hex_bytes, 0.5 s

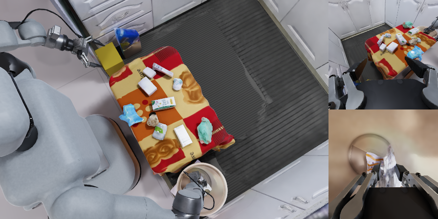R 225 1410 -151, 31 95 3, 93 -31 19, 38. L -284 972 460, 78 62 -5, -6 0 -100, 100. Camera 1700, 0 98 21, 100 0 0

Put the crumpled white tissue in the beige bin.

82C7FA8AD7C381C7FEBA6800800800800800800000
